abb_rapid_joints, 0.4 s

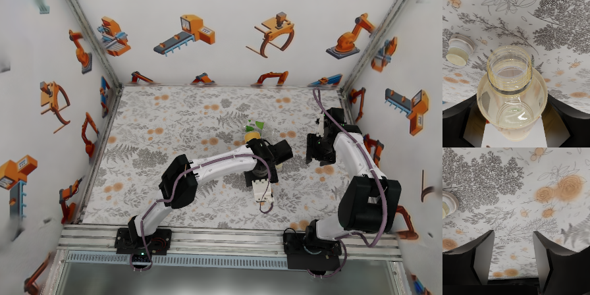R joints -5 87 65 -52 0 2, 289 -333 98, 26 -3 -96, -11 -99 0, 49. L joints -64 130 116 -67 -9 110, 268 -115 91, 20 -10 -97, -13 98 -13, 61. Camera -135 6 942, 49 2 -87, 3 -100 -1
T_ROB_R: MoveAbsJ [-4.8,87.4,64.9,-51.8,-0.3,2.0], vmax, fine, tool0;
T_ROB_R: g_MoveTo 49.0;
T_ROB_L: MoveAbsJ [-64.5,129.6,116.5,-66.6,-9.4,109.7], vmax, fine, tool0;
T_ROB_L: g_MoveTo 60.6;

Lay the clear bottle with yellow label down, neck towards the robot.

T_ROB_R: MoveAbsJ [-4.8,86.5,64.4,-48.8,-0.2,1.1], vmax, fine, tool0;
T_ROB_R: g_MoveTo 49.6;
T_ROB_L: MoveAbsJ [-64.1,136.7,115.3,-65.8,-10.0,112.9], vmax, fine, tool0;
T_ROB_L: g_MoveTo 57.9;
